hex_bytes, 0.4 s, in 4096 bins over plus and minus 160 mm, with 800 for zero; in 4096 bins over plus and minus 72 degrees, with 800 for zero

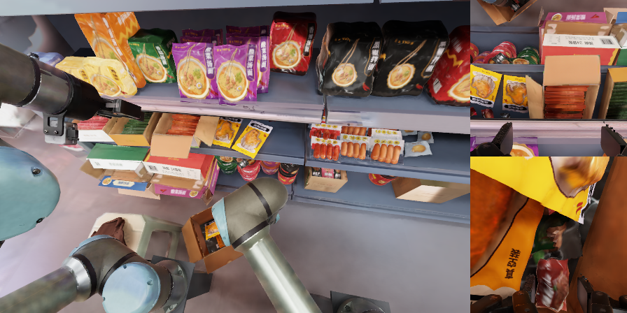R -114 1161 314, -8 95 29, -65 -27 71, 46. L -309 330 345, 8 86 50, -99 -1 17, 87. Camera 1308, -8 85 53, 100 9 0

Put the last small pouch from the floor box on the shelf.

8038008888008008007A880080080080080080001B
